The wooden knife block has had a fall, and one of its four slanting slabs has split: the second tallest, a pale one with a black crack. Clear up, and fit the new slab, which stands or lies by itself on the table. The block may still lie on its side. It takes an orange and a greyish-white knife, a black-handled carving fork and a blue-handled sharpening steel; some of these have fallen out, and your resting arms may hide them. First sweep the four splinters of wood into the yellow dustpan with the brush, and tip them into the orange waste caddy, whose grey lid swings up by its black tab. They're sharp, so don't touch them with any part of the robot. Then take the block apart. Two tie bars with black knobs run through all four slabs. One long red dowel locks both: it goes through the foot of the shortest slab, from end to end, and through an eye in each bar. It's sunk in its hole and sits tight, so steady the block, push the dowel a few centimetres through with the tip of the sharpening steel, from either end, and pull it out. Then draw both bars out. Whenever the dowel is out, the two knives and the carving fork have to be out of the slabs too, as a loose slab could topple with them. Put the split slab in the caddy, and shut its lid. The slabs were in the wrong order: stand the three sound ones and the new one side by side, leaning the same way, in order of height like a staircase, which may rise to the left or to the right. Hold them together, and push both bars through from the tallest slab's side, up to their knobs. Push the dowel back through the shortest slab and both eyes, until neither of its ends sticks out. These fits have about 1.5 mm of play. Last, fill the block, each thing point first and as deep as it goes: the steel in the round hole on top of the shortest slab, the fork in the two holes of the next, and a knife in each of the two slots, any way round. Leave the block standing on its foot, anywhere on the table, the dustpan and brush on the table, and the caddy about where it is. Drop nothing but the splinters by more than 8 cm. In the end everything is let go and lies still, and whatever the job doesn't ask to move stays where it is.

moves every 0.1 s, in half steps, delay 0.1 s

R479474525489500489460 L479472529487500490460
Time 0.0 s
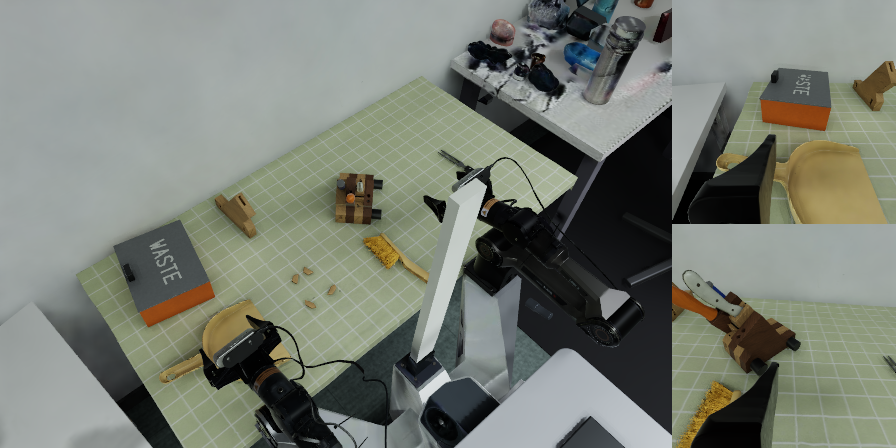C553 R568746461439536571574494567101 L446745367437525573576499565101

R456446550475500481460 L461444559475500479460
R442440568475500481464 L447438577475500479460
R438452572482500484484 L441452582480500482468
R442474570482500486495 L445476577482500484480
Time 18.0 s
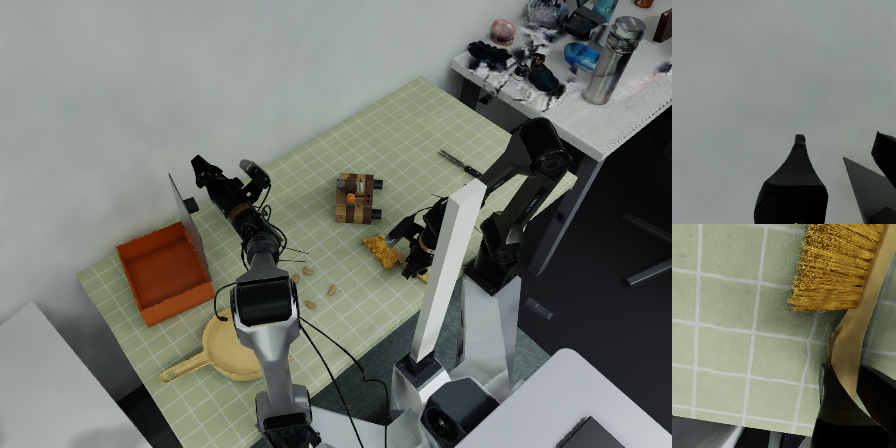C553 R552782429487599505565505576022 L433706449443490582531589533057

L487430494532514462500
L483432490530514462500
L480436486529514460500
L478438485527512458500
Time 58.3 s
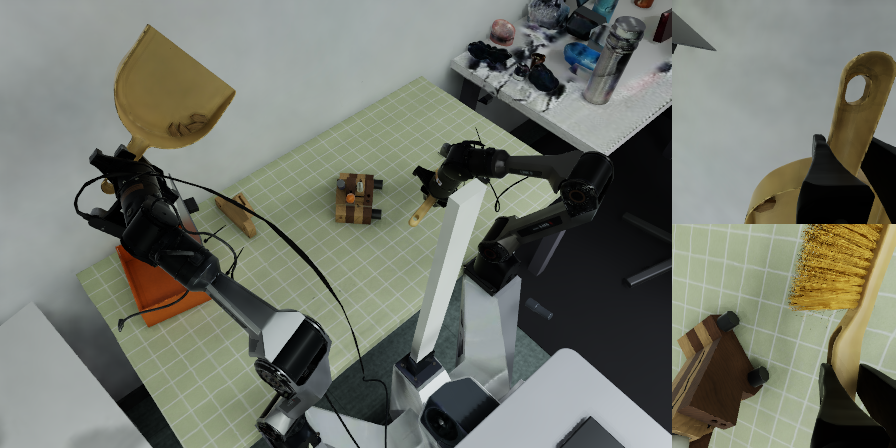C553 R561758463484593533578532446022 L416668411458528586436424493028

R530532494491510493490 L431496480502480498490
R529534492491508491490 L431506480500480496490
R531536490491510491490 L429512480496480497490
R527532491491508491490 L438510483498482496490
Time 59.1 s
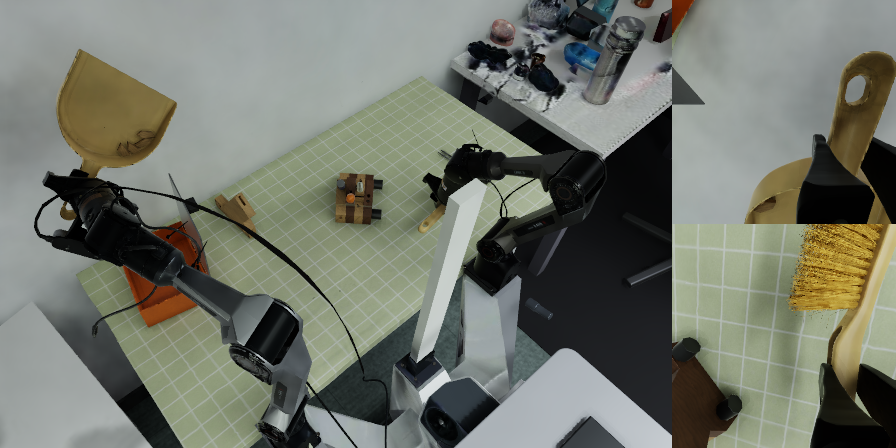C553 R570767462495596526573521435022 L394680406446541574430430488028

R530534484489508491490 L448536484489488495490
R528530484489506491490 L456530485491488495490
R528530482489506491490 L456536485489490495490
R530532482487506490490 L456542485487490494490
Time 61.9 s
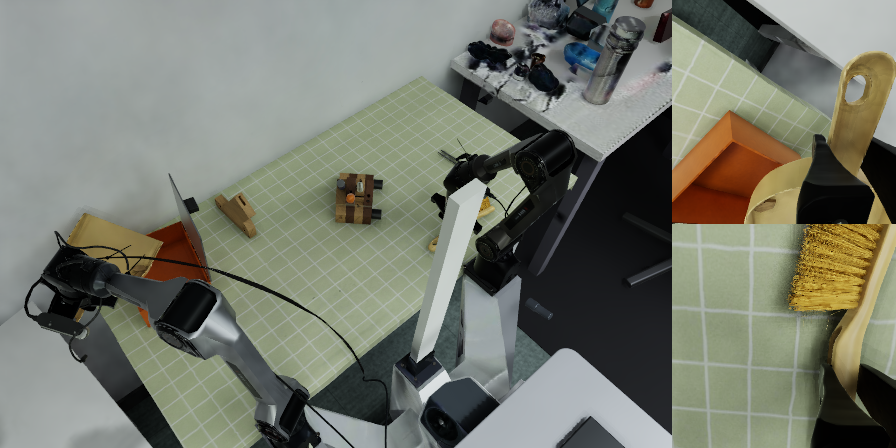C553 R578782459505599513570506428022 L375754388473594521408468522028

R507506493 L495480511492506513490
R505504493 L492462519487512522490
R503504496 L489446528482518530490
R505504493 L486432530482520536490
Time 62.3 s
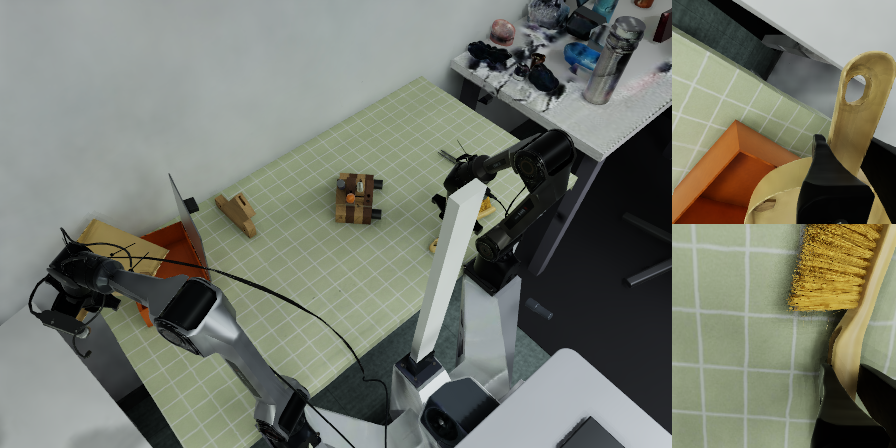C553 R578782459506599513570506428022 L376754388471594516410467528028

R503504494 L484422530483520540490
R505504493 L482416530483520542490
R505504493 L484416532483520542490
R505504493 L486418534485520542490
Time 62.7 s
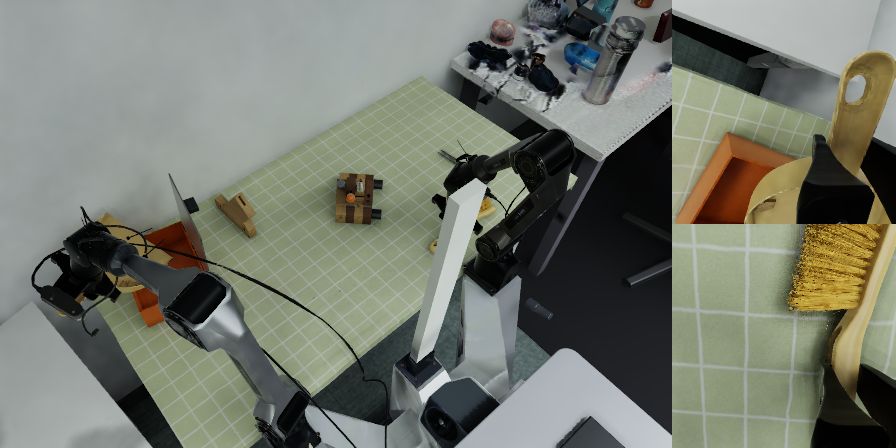C553 R578782459506599513570506428022 L374748392458590508420459543028

R505504493 L490422535487522542490
R503504494 L494422537489524542490
R503504496 L501428538489524542490
R503502496 L505434540491526541490
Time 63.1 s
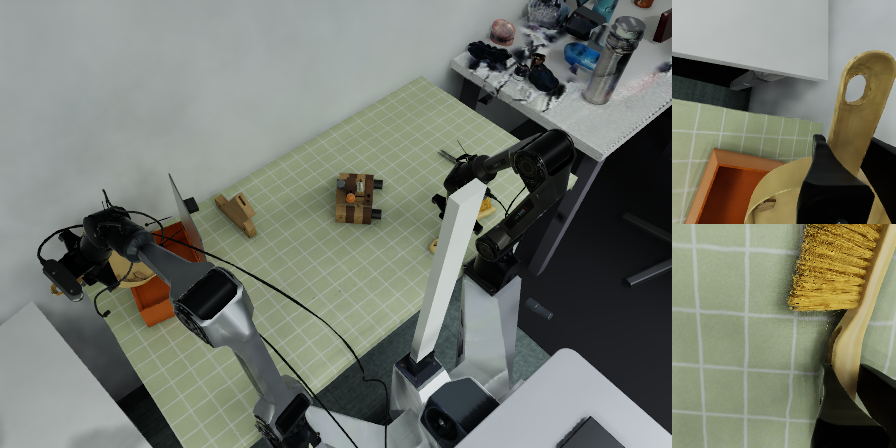C553 R578782459506599513570506428022 L373741396443582505434451558028

R503502496 L509436543491526539490
R503504496 L509436543491528539490
R503504496 L512434545491528539490
R503502496 L514434545493528539490
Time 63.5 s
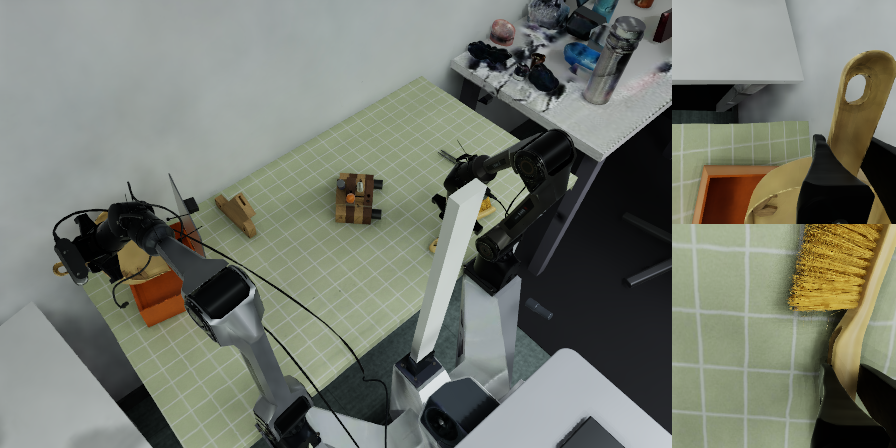C553 R578782459506599513570506428022 L375736401431572507452448570028

R503502496 L516436546493528539490
R503504496 L520436548491530539490
R503504496 L524440551488530538490
R503502496 L529442555486530536490
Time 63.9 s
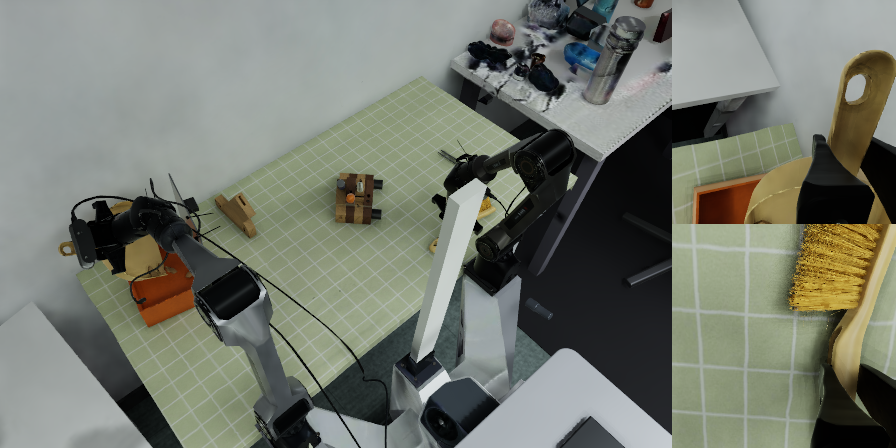C553 R578782459506599513570506428022 L377731407421560512473448581028

R503502496 L531448555488526534490
R503504496 L528452549489524529490
R503504496 L525456541493520525490
R503502496 L518460528498514518490
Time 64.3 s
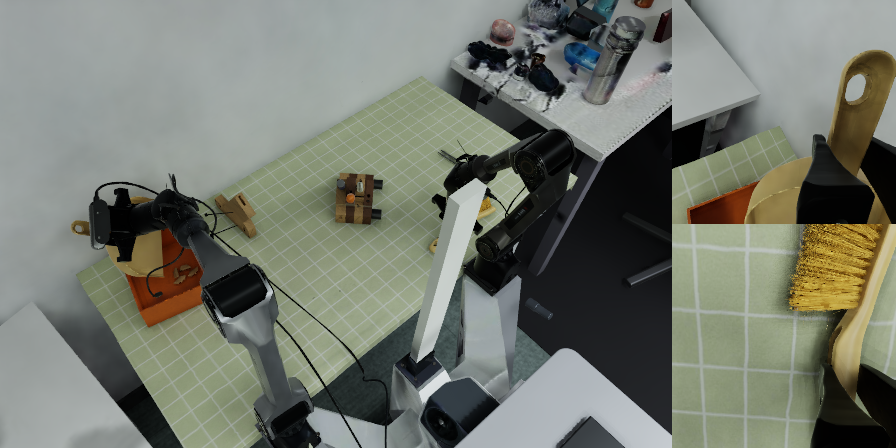C553 R578782459506599513570506428022 L380727414415550518491454588028

R503502496 L515462522500512514490
R503504496 L515462520500510514490
R503504496 L515462522498512514490
R503502496 L515464522498512514490
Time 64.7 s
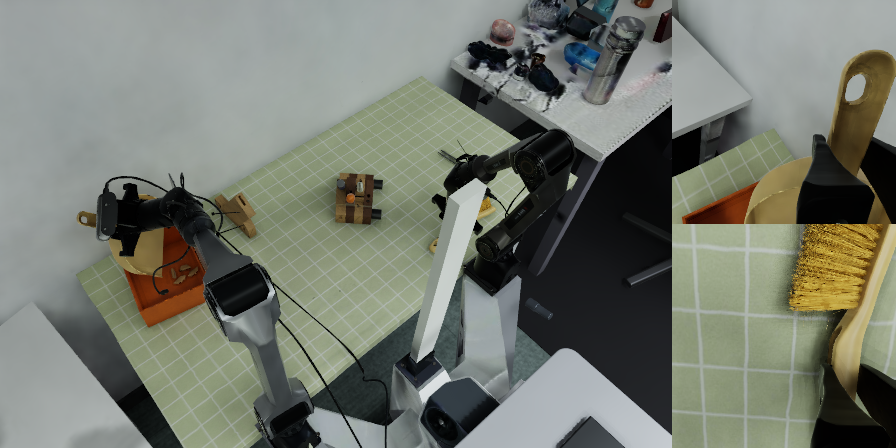C553 R578782459506599513570506428022 L382725417414546520499457590028

R503502496 L515464520498510514490
R503504496 L514466518498510514490
R503504496 L512468517499508512490
R503502496 L509472511503506508490
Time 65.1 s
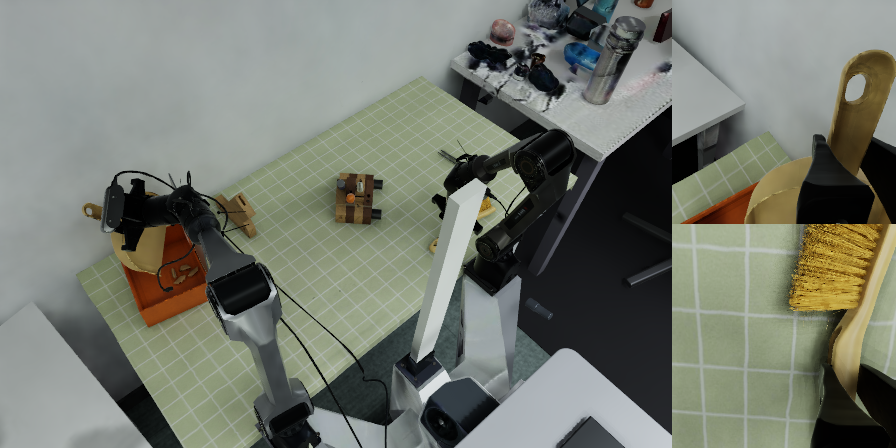C553 R578782459506599513570506428022 L384724420413543523505461592028

R503502496 L507472507505504505490
R503504496 L505474505505504505490
R503504496 L505474505505504505490
R503502496 L505474505505504505490
R503502496 L505474505505504505490
R503504496 L505472505507502505490
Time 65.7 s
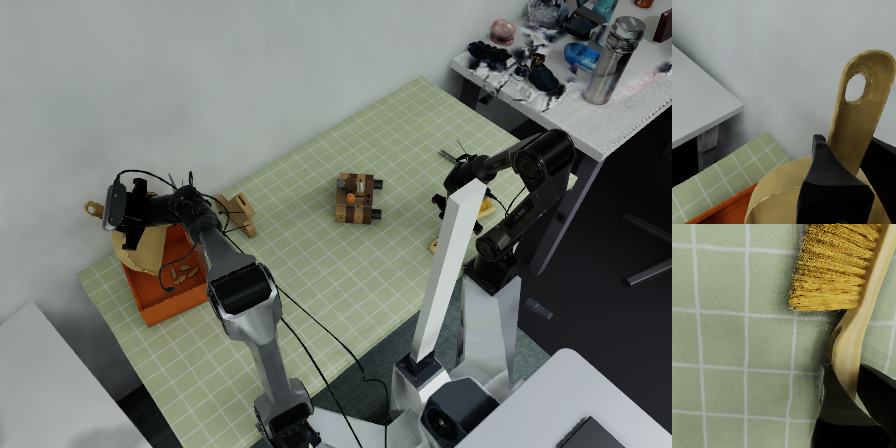C553 R578782459506599513570506428022 L384724421412542524507462592028

R503504496 L504476503504502503490
R503502496 L504478503504502503490
R503502496 L502478504504502503490
R503504496 L502478504504502503490
R503504496 L504480503504502503490
R503502496 L504480503504502503490
R503502496 L502478504504502503490
R503504496 L502478504504502503490
R503504496 L502480504504502503490
R503502496 L502480504504502503490
R503502496 L503480506504502503490
R503504496498502498520 L490484485513494492490
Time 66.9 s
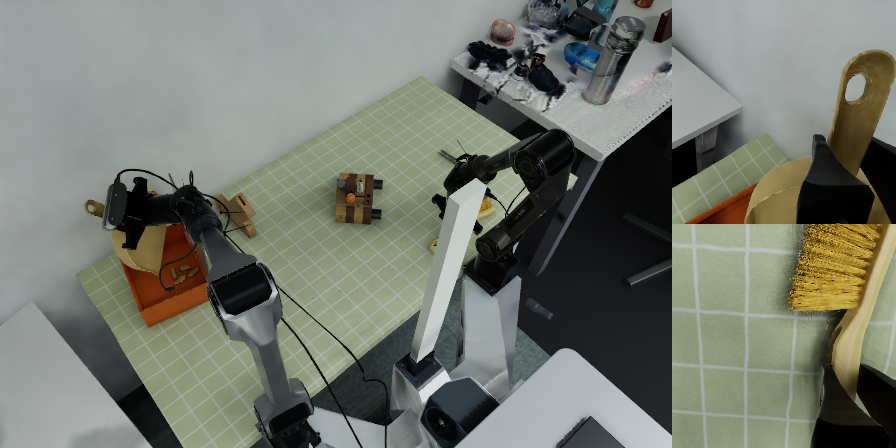C553 R578782459506599513570506428022 L384723421412541524507461592028

R503504496498500498520 L476490467522484483490
R502502496500500498513 L466494452529476474490
L459494443531472472490
L461496446531472470490
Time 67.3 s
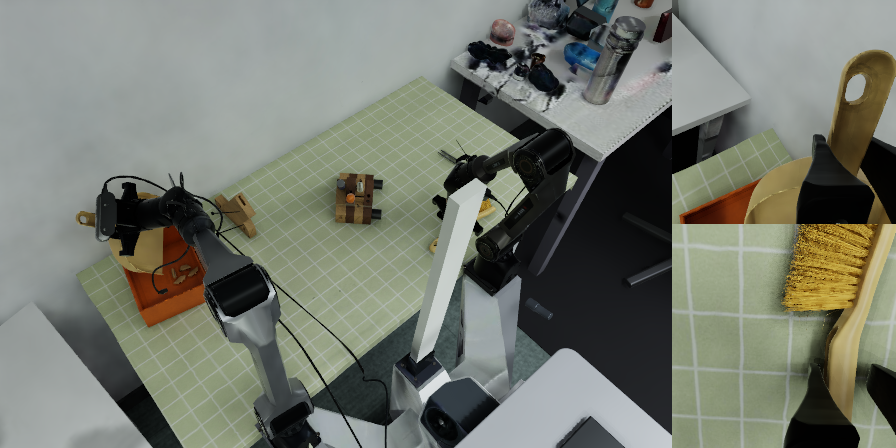C553 R579782459506599512569505427040 L381725416415548519494453588028

L465500448528472468490
L470508451526472469490
L474516453524472467490
L475528459522472465490
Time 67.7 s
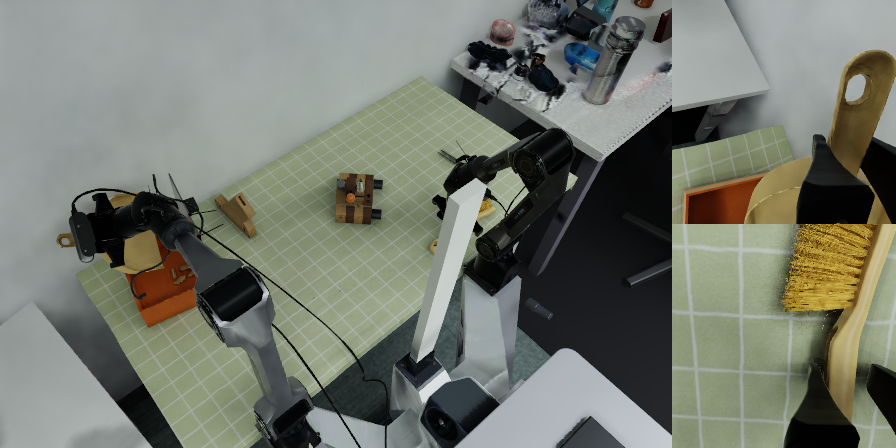C553 R578782458507599513569505427040 L376727407421560513470444577028

L477532462522472465490
L482534464522472463490
L483536464522472463490
L486538467524474463490
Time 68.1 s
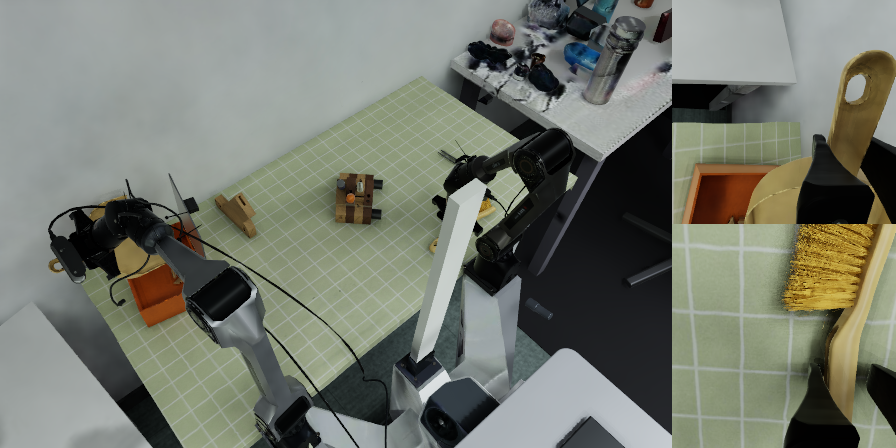C553 R578782458506599513569505428040 L374733400433574508446445564028

L490540469524474465490
L492542471526476465490
L497544474526476465490
L499546476528478464490
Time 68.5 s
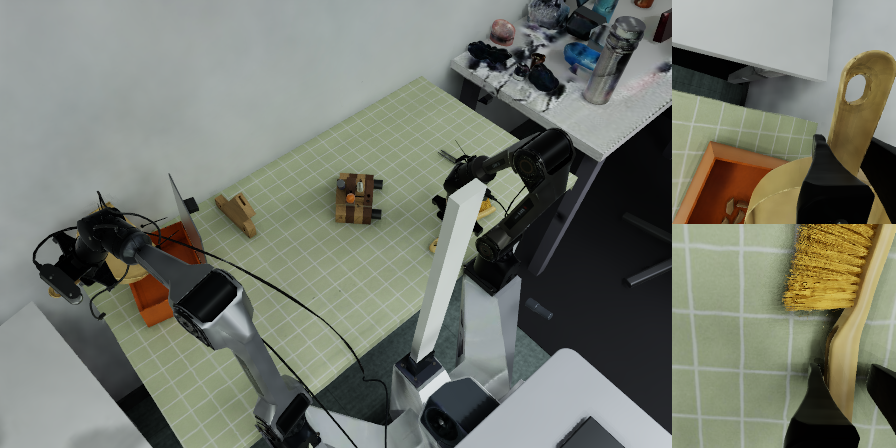C553 R578782458506599513569505428040 L373741394449585508427451548028

L501546478530478466490
L499536476532480468490
L499528472533480472490
L492488471523494489490
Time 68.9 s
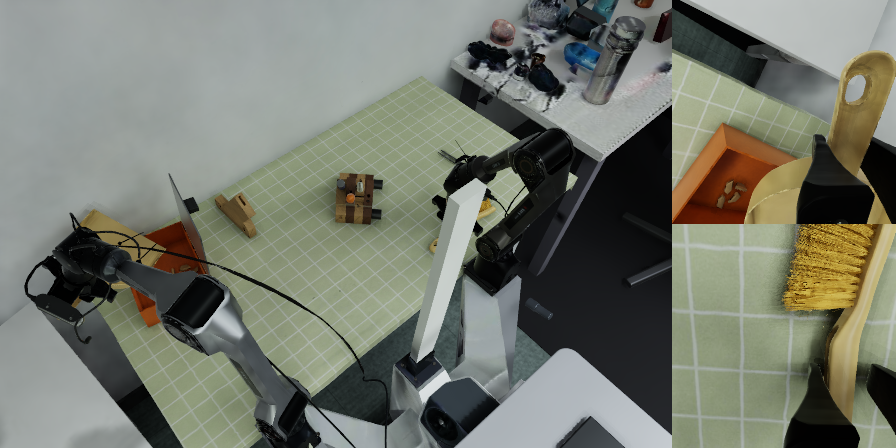C553 R578782458506599513569505428040 L374748389464592516413461530028

L489450473515506506490
L485420478506514519490
L488426485506512519490
L492418485503516524490
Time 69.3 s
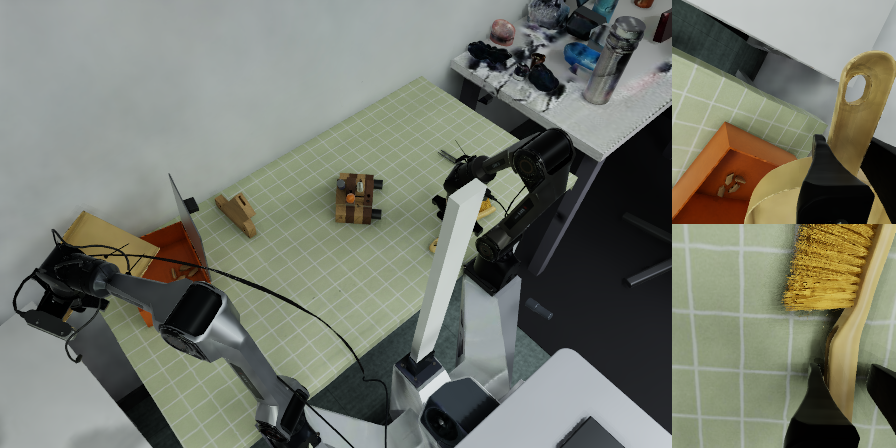C553 R578782458506599513569505428040 L372744384464591522413459528028

L495412478501520528490
L497414478499520528490
L503414475496526531490
L511418472492530531490
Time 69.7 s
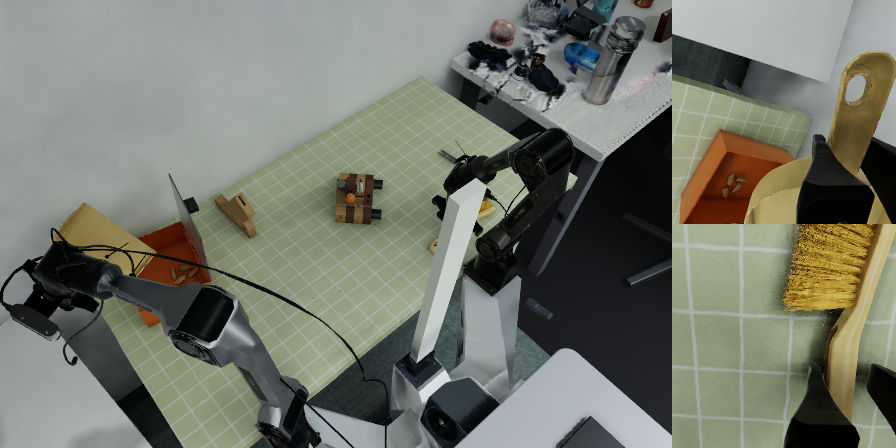C553 R578782458507599513569505428040 L372732379456586525423449539028

L519426472488536532490
L523434473486538530490
L528450478483540528490
L532464482481542525490
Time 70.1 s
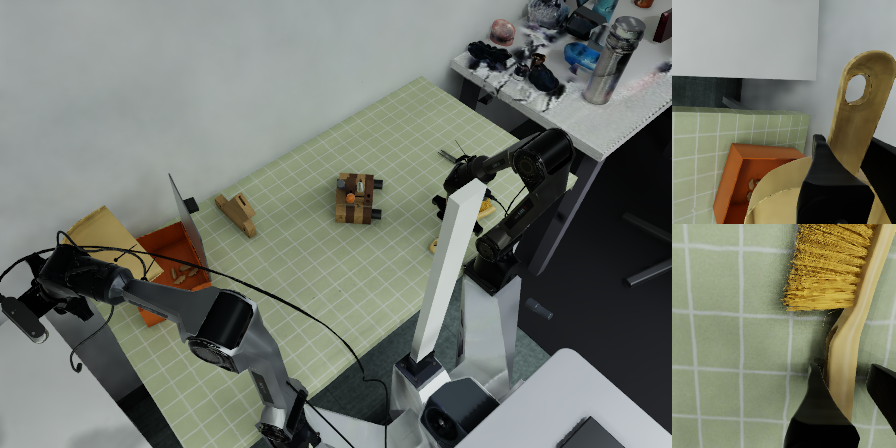C553 R578782458507599513569505428040 L375724374450582527441445559028

L537482487478542521490
L539494489478542517490
L541510493479544513490
L544520497479544511490
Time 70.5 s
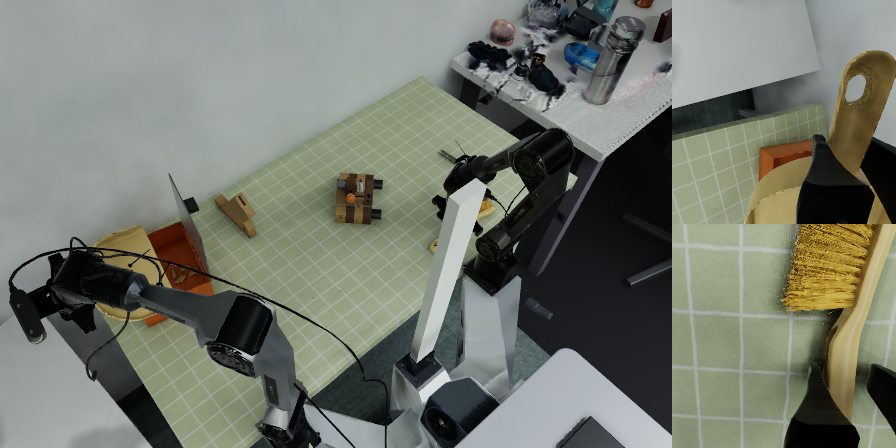C553 R578782458507599513569505428040 L382725371452583528461451578028

L546532500481544506490
L549538502481544506490
L549544504480544502490
L551548506482544502490
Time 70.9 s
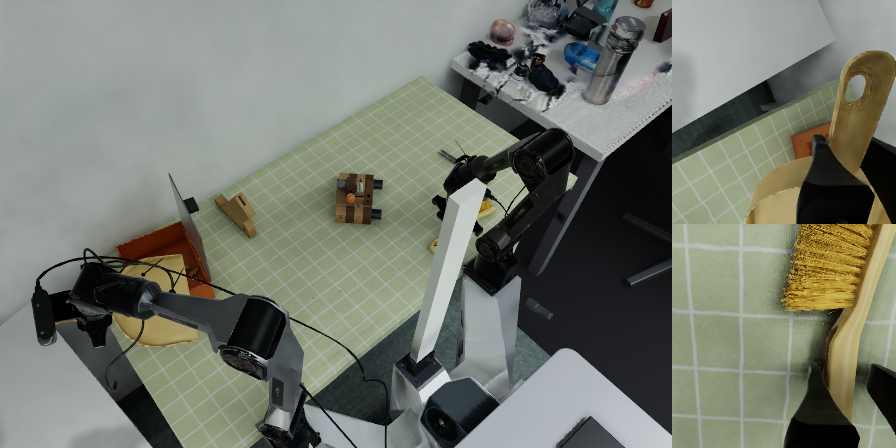C553 R578782458507599513569505428040 L389732369459587527478461590028

L533530510490532503490
L535532510490530501490
L540536511490534499490
L531528510492528499490
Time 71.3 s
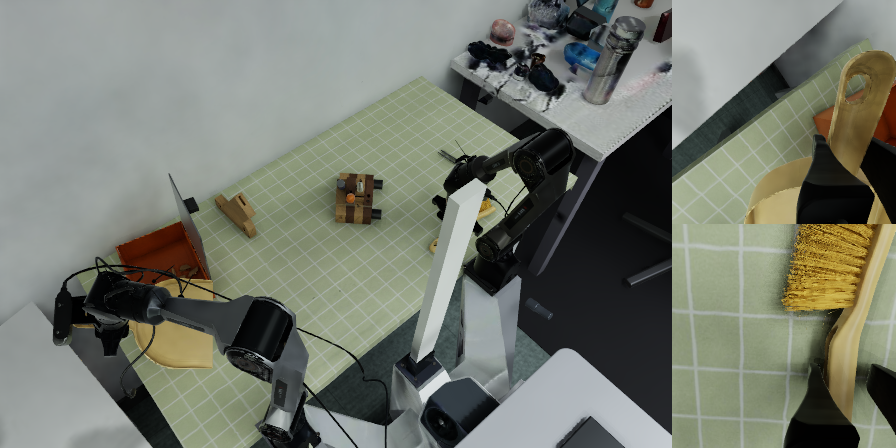C553 R578782458507599513569505428040 L396740369467591526495470595028

L535534510490530499490
L543540509490534497490
L535532508492528499490
L537536506490532497490
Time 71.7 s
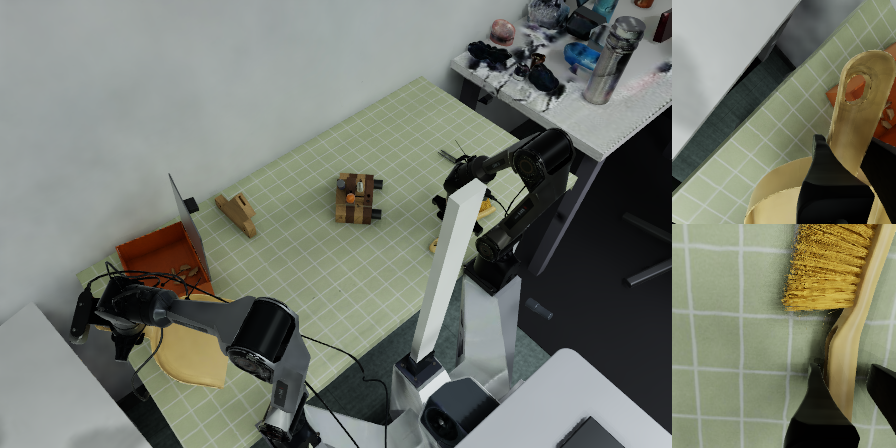C553 R578782458507599513569505428040 L403748369476594525511477597028

L541542505488536497490
L531530504492530499490
L532534502490532497490
L534538502488536497490
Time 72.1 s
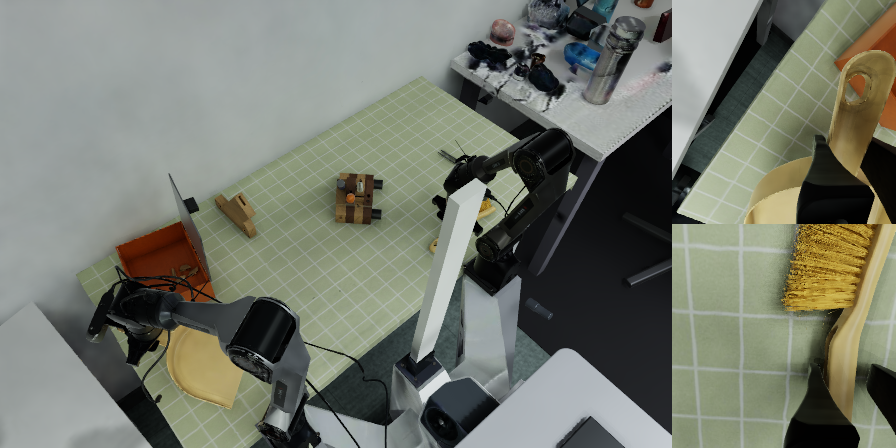C553 R578782458507599513569505428040 L410755369484596522526482595028

L542550501483544494490
L544554499481546494490
L536554500481546494490
L532552500481546494490
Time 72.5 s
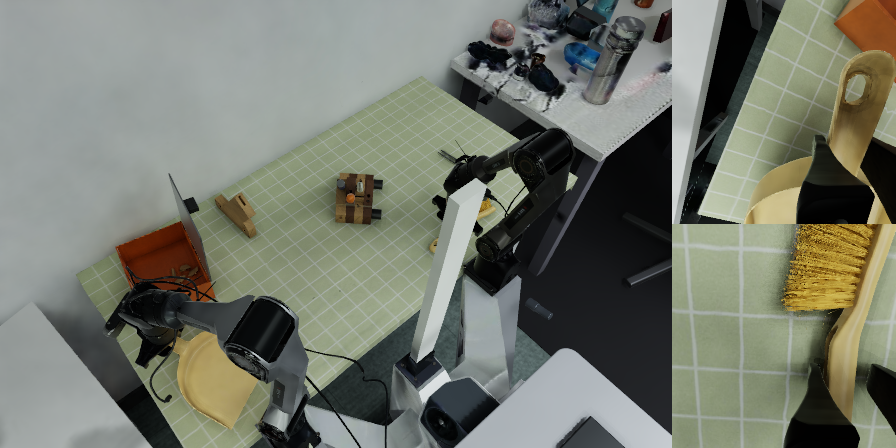C553 R578782458507599513569505428040 L417762369493598516546489588028

L519548506479546496490
L511548509477546497490
L501532508484532500490
L495528507490520501490
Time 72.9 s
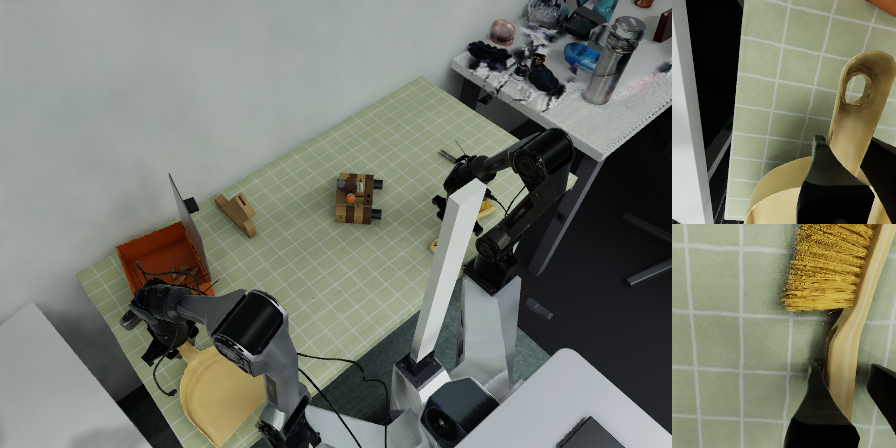C553 R578782458507599513569505428040 L421770370500600504567497574028

L491524509496512502490
L489526511496508502490
L491526509496508502490
L495524507496506502490
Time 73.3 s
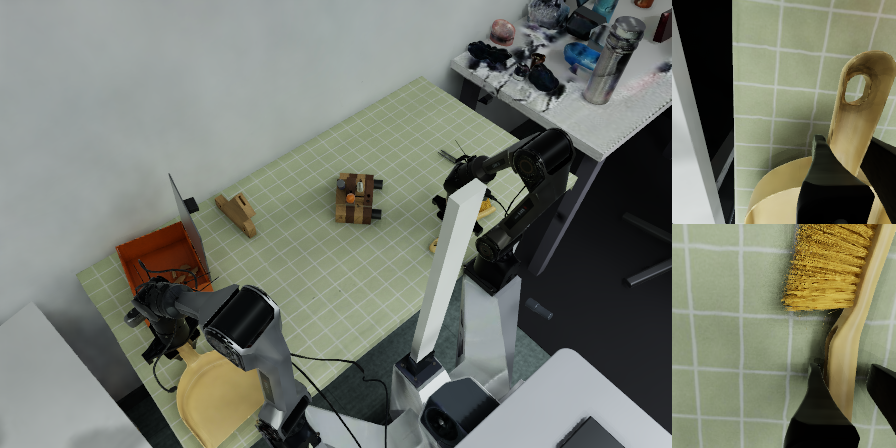C553 R578782458507599513569505428040 L420774371499600502571500570028

L495522505
L498522504
L498522504
L498518504
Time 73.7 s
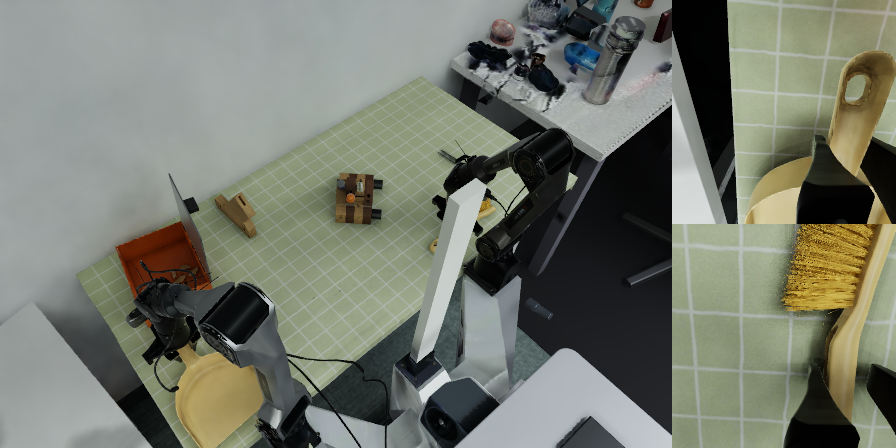C553 R578782458507599513569505428040 L420777371498600501572501569028

L498512502
L498508502
L500506502
L500504502
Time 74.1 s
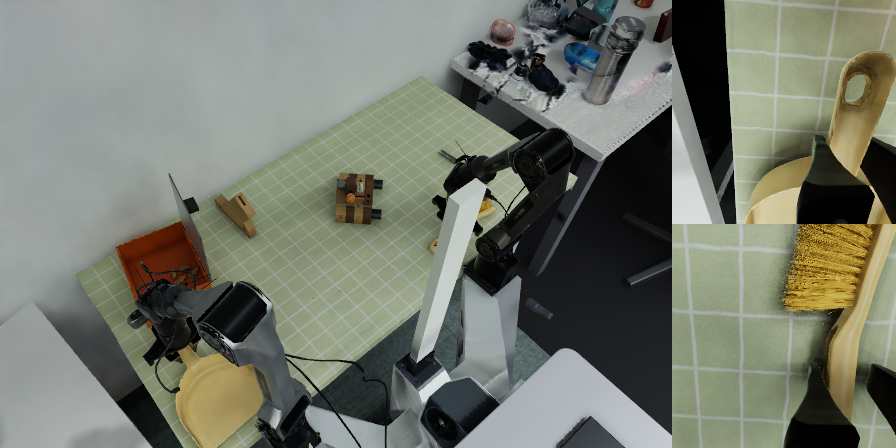C553 R578782458507599513569505428040 L420778371498600501572501569028

L500504502
L500504502
L500504502
L498504502
L500504502
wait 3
R498474496500500500540 L498502502500500500520
R493446495500500500540 L498502502500500500520
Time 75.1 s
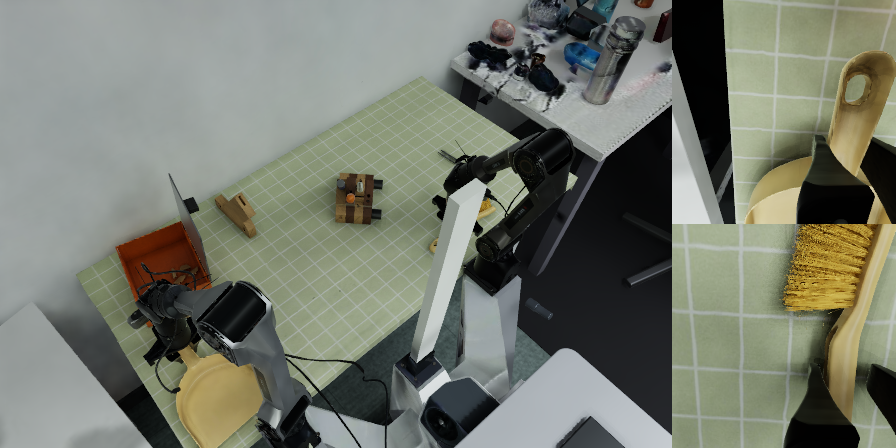C553 R578782459507599513569505428054 L420778371498600501572501569033

R485434494500490504537 L500500500500500500513
R479436492503480506517 L498500500
R475448495505466507506
R472458499509458509500
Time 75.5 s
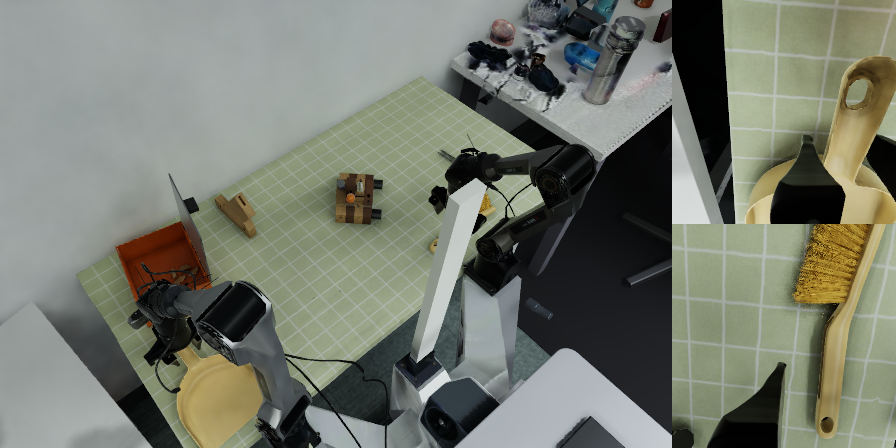C553 R576772458504599516573508433090 L420778371498600501572501569046

R468466502511454511500
R466468504513454510500
R464468504515454510500
R465466506515452508500
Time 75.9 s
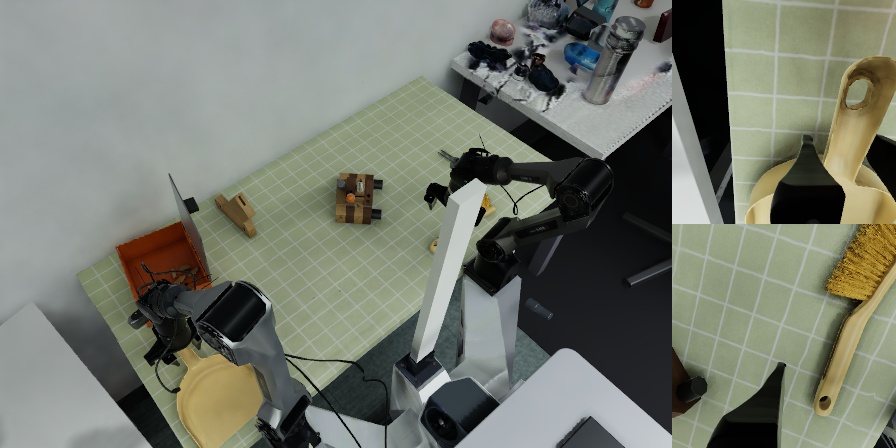C553 R573766458494597523587516453090 L420778371498600501572501569046

R463468507517452508500
R463468509519452508500
R463468509521452506500
R463468511521452506500
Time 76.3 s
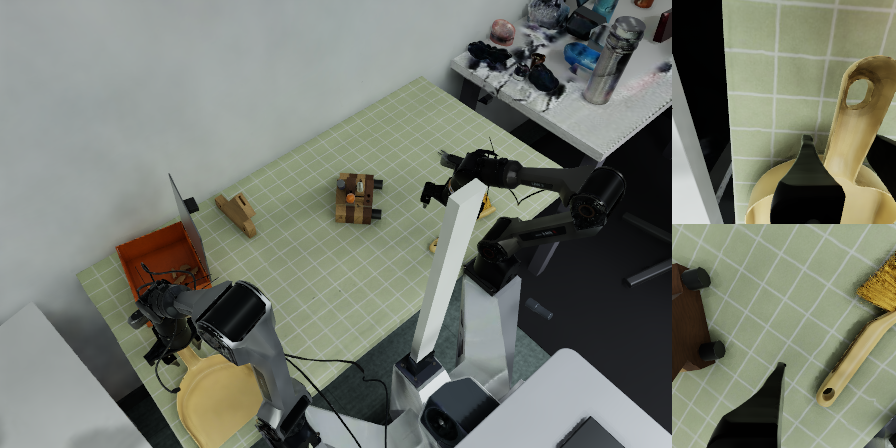C553 R569762458485595528595521478090 L420778371498600501572501569046

R459468513523452505500
R457468513525450505500
R457470513527450505500
R457470513529452505500
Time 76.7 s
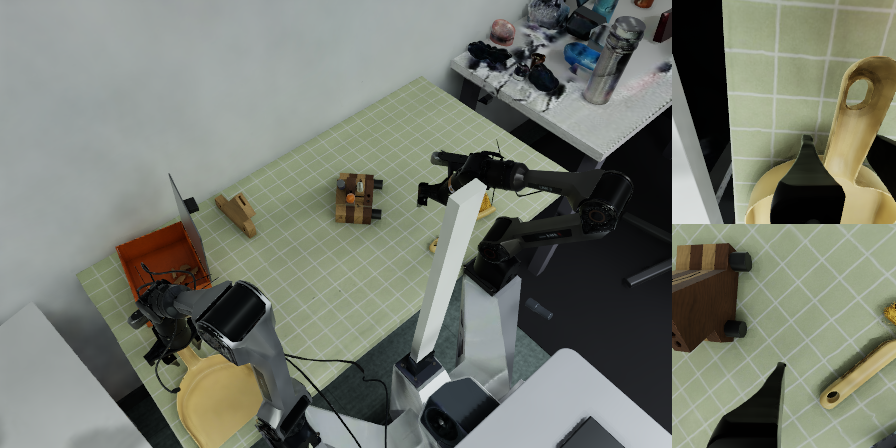C553 R565758459476592532597523505090 L420778371498600501572501569046

R457472513529452505500
R459476511529452503500
R459480511528452501500
R461484509528454501500
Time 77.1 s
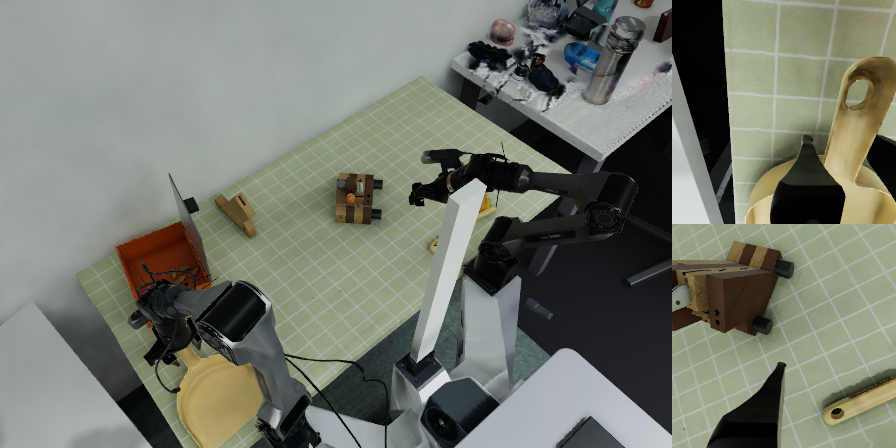C553 R560755461466586538592522533090 L420778371498600501572501569046

R461486509530454498500
R461486507530454498500
R461488507530454498500
R461490507532454498500
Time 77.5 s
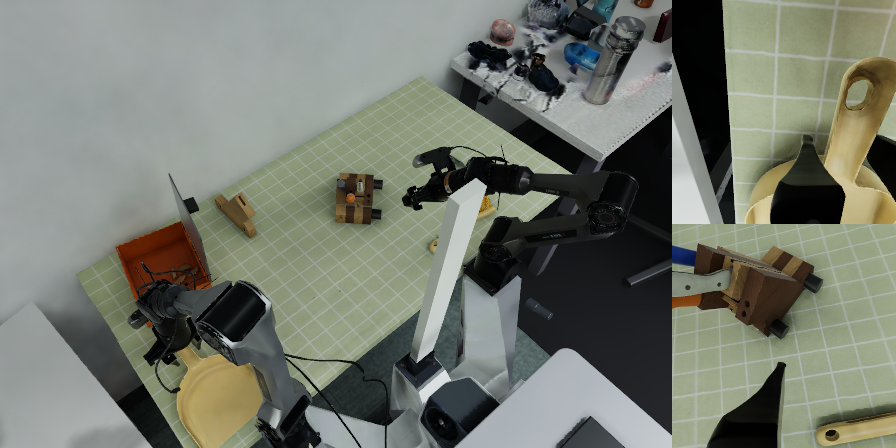C553 R555753463458581540581514556090 L420778371498600501572501569046

R459492507532454498500
R459492509532456498500
R459494509534456496500
R461500509534458496500
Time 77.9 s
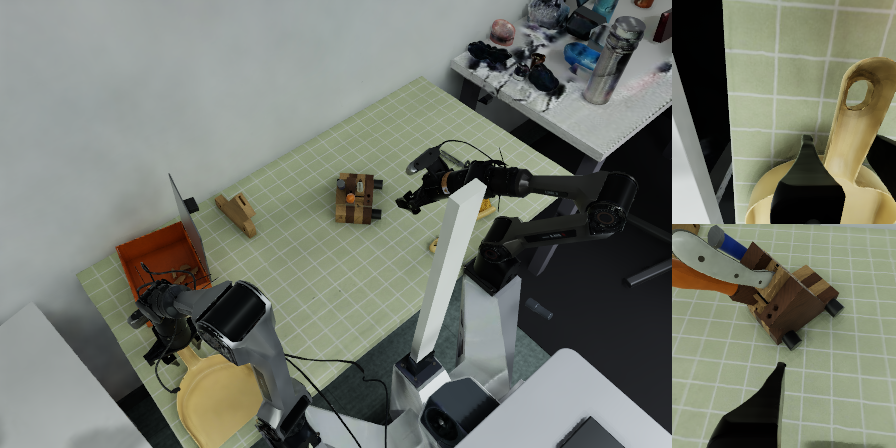C553 R550752464449575542565501576090 L420778371498600501572501569046

R461504509532458494500
R461504509534458494500
R459504509534460494500
R461506509534462496500
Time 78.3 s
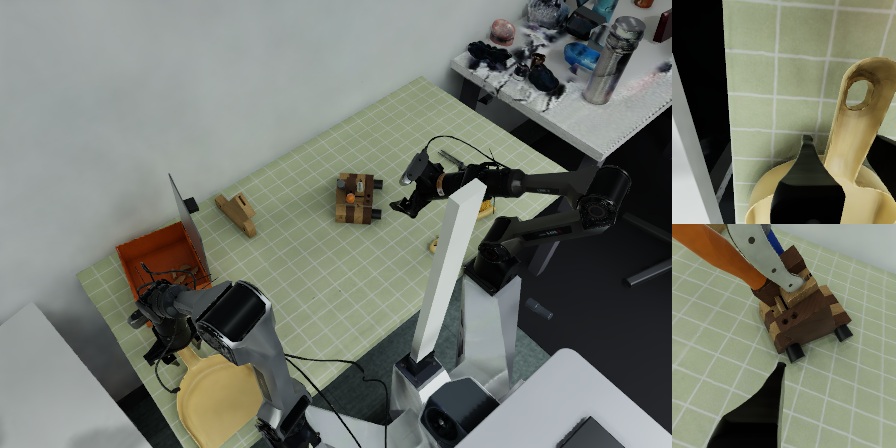C553 R544753466442569542543482589091 L420778371498600501572501569046

R461508509536462496500
R461510509536462496500
R461508507536464496500
R467506508532470498500
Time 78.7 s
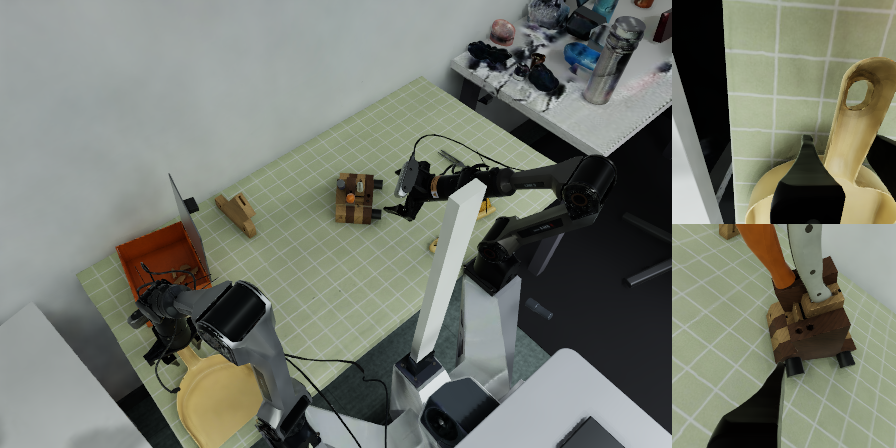C553 R539755467437565541524466591091 L420778371498600501572501569046

R473504509526478499500
R483502506516488502500
R485500506514488502500
R485502506514488502500
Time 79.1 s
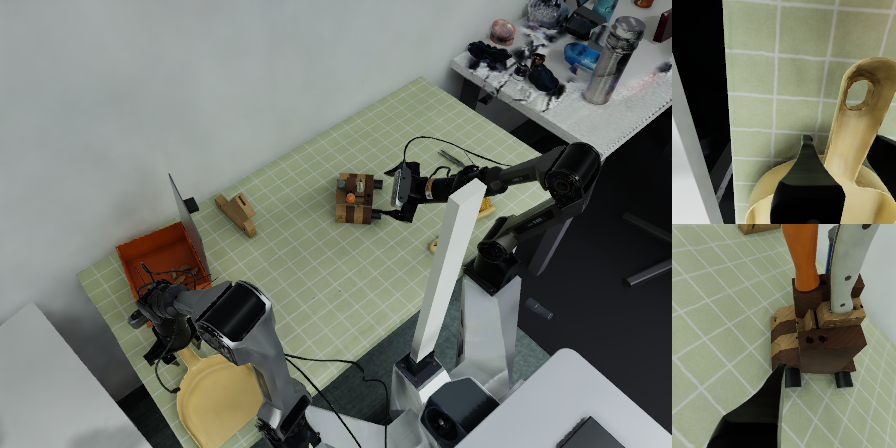C553 R535757468433562541511454588091 L420778371498600501572501569046

R483506506516486500500
R483506506518484500500
R487502506514488500500
R493500505508494503500
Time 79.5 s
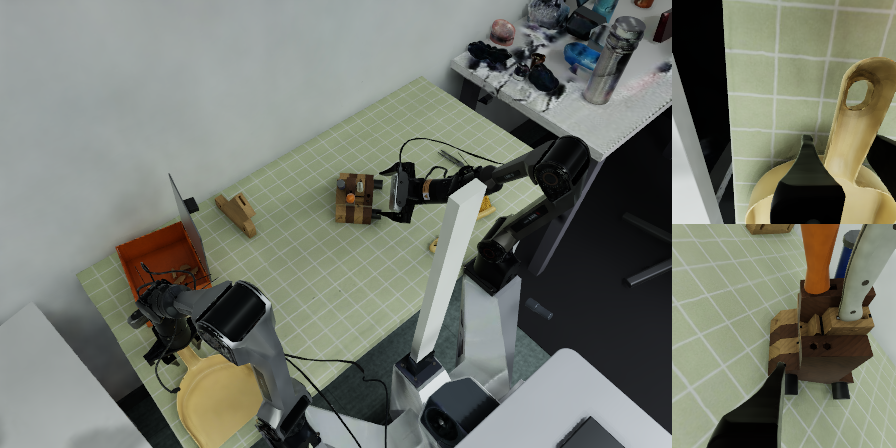C553 R533758469431560540503447585091 L420778371498600501572501569046

R496498502
hold
hold
hold
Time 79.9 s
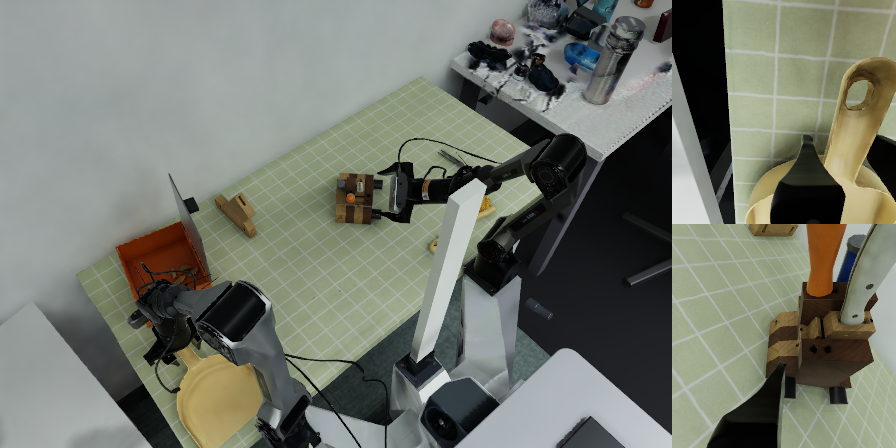C553 R532758469430559540502445584091 L420778371498600501572501569046

R485508512
R472516520
R472512520
R470504522504502503500
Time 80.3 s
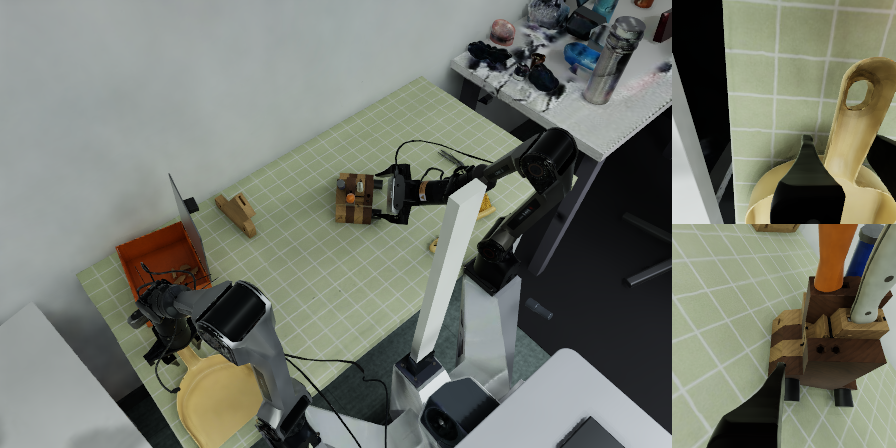C553 R531761470430560539501446584091 L420778371498600501572501569046

R472504518505500505500
R472504518
R477498513
R479496511
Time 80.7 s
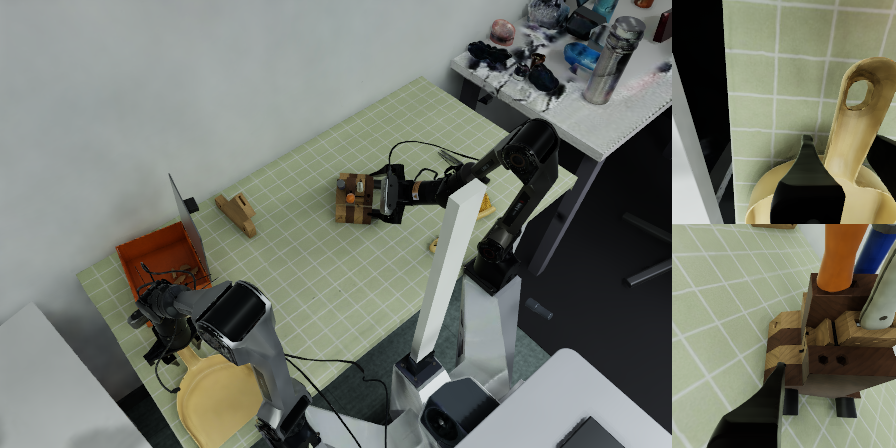C553 R528763472430559540501445583091 L420778371498600501572501569046

R481498510
R481500510
R479500513
R479500513
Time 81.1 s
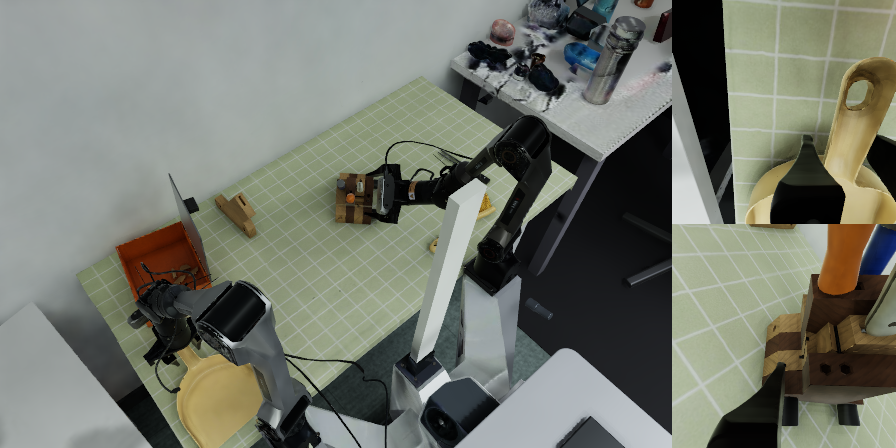C553 R526764474430559540501445583091 L420778371498600501572501569046

R483496510
R489494505
R490492503
R492492503
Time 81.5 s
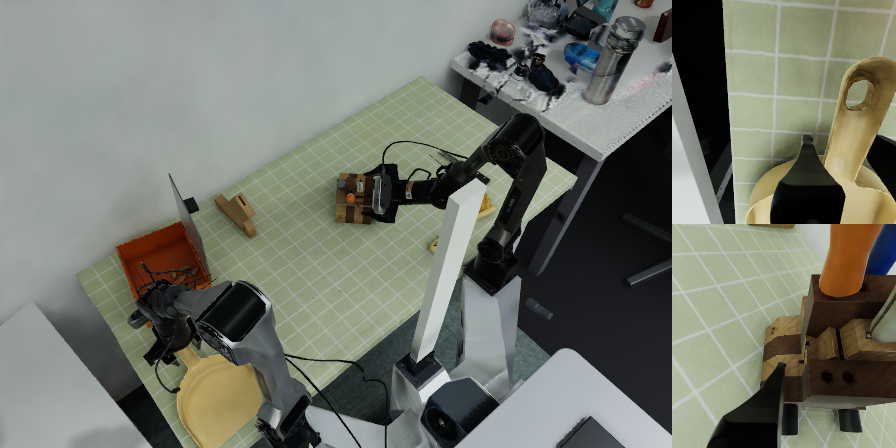C553 R524765474430559540501445583091 L420778371498600501572501569046

R492492503
R492494503
R492494503
R492492503
R492492503
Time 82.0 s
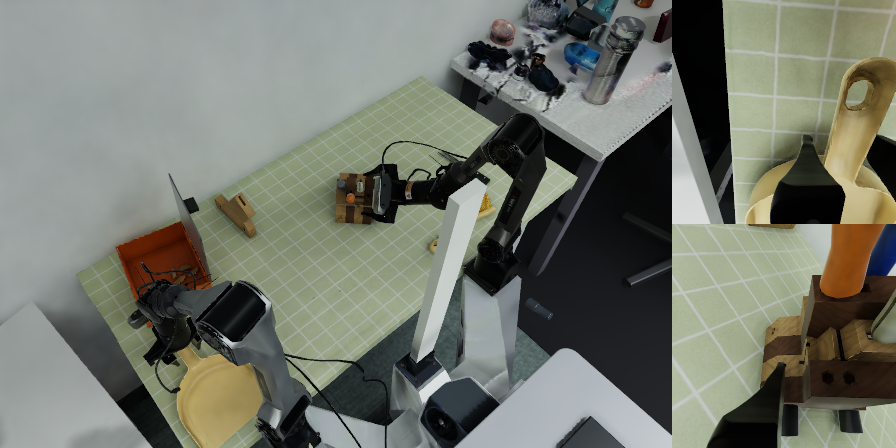C553 R524765474430558540501445583091 L420778371498600501572501569046

R493492505
R493492505
R493492505
R492492503
R492494503
R494494503
R496496502
R496496502
R496494502500502502462
R496496500500502502462
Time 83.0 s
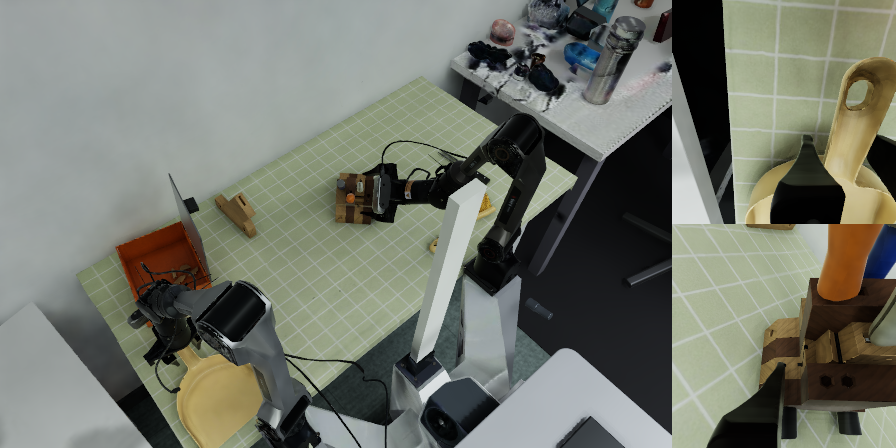C553 R524765475429558540502444583084 L420778371498600501572501569046

R496496502500502502476
R496496500500500502490
R496496500500500502490
R496496502500500502490
